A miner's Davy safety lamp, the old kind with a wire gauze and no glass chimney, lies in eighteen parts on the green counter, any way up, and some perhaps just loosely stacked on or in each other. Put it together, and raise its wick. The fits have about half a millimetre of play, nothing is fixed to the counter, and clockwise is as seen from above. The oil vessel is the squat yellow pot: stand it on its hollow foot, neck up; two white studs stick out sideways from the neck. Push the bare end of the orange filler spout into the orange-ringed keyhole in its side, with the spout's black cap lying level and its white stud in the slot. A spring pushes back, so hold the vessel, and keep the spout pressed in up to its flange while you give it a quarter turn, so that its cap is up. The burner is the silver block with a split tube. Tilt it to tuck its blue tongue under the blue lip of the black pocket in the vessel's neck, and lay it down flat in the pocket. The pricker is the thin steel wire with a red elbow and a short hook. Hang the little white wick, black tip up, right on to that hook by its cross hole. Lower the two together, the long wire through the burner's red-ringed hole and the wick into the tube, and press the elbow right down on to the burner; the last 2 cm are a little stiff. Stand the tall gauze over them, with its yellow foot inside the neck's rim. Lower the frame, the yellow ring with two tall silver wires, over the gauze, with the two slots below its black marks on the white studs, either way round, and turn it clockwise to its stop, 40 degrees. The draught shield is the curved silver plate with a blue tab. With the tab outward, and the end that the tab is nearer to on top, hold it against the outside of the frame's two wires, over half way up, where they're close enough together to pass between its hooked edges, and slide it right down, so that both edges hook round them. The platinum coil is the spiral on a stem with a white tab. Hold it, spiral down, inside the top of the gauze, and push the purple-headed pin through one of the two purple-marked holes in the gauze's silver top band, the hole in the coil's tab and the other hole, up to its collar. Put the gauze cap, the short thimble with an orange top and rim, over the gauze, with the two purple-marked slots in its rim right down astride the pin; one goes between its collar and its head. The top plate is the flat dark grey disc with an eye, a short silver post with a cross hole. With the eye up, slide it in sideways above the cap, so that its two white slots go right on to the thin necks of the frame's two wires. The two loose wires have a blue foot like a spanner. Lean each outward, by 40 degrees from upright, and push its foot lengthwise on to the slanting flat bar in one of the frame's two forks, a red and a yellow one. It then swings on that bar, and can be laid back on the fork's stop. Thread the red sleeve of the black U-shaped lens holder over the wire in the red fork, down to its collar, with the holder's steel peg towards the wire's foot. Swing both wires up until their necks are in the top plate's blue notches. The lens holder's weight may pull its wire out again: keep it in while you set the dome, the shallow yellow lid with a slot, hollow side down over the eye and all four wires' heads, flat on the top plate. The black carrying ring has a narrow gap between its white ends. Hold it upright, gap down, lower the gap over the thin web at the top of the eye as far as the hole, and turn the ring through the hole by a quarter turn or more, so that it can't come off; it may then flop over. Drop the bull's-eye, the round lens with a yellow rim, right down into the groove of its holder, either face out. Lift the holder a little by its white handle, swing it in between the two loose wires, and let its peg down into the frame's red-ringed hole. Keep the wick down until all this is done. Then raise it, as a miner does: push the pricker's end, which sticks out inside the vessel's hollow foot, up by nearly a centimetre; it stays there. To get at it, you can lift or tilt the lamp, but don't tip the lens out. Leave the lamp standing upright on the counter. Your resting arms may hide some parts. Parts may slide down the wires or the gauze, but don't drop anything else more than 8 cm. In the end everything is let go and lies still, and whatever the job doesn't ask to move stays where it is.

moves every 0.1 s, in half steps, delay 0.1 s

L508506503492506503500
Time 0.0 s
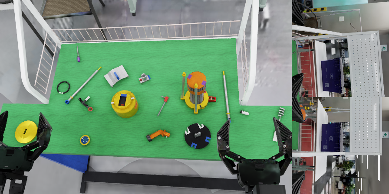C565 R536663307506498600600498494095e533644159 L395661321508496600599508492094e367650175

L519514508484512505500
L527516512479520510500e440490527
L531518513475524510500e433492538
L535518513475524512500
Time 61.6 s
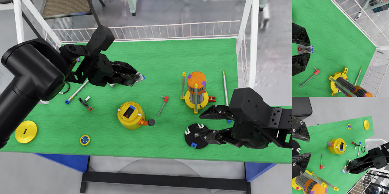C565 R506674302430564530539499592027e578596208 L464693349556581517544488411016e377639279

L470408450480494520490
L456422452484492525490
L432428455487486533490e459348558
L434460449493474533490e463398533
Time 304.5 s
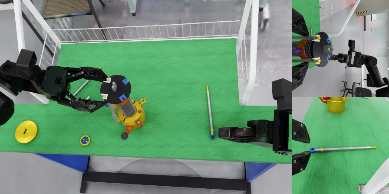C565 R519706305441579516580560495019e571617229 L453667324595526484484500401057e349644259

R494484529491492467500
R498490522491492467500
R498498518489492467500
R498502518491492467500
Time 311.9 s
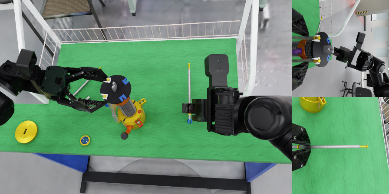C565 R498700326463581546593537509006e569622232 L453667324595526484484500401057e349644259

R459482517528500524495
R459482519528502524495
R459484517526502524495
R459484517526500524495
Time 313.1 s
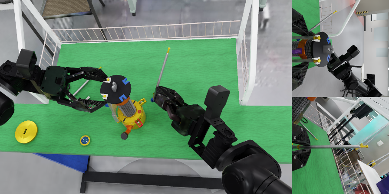C565 R477688337441521578570561536006e561640221 L453667324595526484484500401057e349644259

R484500501515502513495
R492504501509502509495
R494502500511500509495
R490500499513500511495
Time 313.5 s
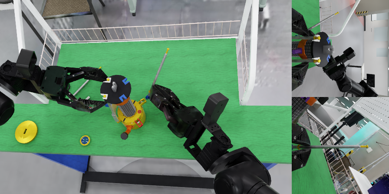C565 R475687337440510580566563541006e557645221 L453667324595526484484500401057e349644259

R488504499513502511495
R490504499513502509495
R496506498506502505495
R502506498
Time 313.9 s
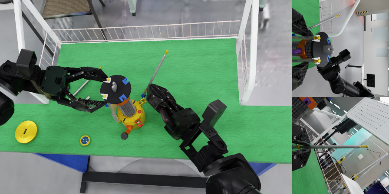C565 R473687337441500581562564545006e553649221 L453667324595526484484500401057e349644259

hold
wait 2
R500504496
R498508494
R495510492
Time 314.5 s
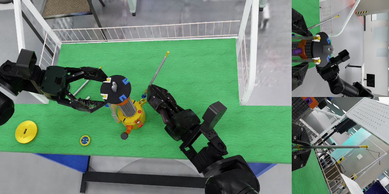C565 R473688337441499581562564545006e552650220 L453667324595526484484500401057e349644259

R495510492500498502495
R497510492
R498512494
R496510494
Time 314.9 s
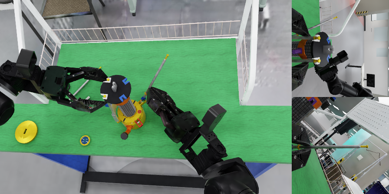C565 R472690336441499581561564546006e551651220 L453667324595526484484500401057e349644259

R496508494
R496506496
R496504496
R496504498
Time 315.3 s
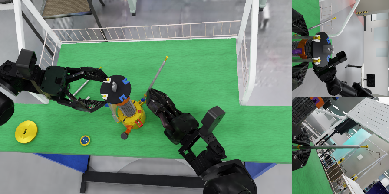C565 R472690335441498581561564546006e550652220 L453667324595526484484500401057e349644259

R496504498
R496504500
R496504500
R496504500
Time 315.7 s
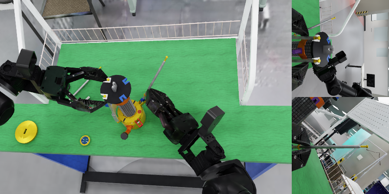C565 R471691336441499581561565546006e550652220 L453667324595526484484500401057e349644259

R494502500
R496502500502496502495
R498502498504492504495
R500502496504492504495
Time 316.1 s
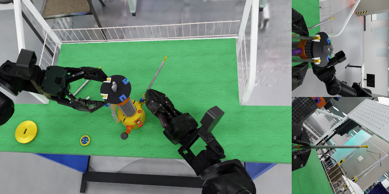C565 R471691335438496579558565549006e549652220 L453667324595526484484500401057e349644259

R500504496504492504495
R498504496500500500495
R496506498494508495495
R496504496489512493495
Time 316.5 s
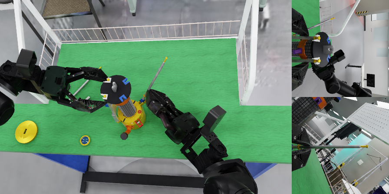C565 R471692335440498580560565547006e549652220 L453667324595526484484500401057e349644259

R494502497489514493495
R494502495494510495495
R494502495496506498495
R494504495500496502495
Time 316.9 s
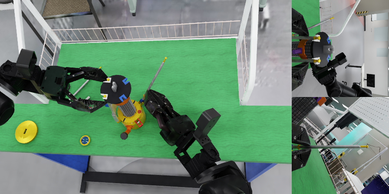C565 R471692335445503584565565540006e550652219 L453667324595526484484500401057e349644259

R493506493506490505495
R493510493504490504495
R491512493502494502495
R494508495
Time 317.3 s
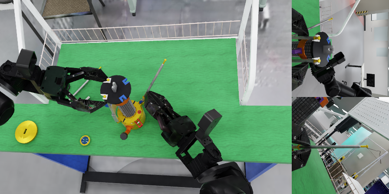C565 R470693334441499581561565545006e549653219 L453667324595526484484500401057e349644259

R496504496
R498502496
R498504496
R498504496
R498502496
R498502496
R498504496
R498504496
R498502496
R498502496
R498504496
R498504496
R498502496
R498502496
R498504496
R498504496
R496502496
R498504496
R498504496
R498502496
R498502496
R498504496
R498504496
R496502496
R496504496
R496506496
R496506496
R496504494
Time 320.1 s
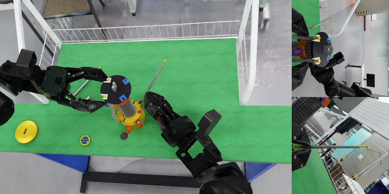C565 R470693334441499581561565546006e548653220 L453667324595526484484500401057e349644259

R496504494
R496504494
R496504494
R496504494
R496504494
R496504494
R496504496
R496504496
R496504496
R496504496
R496504496
R496500496505498494495
R496496494511496485495
R494496495513498483495
R494496495514500481495
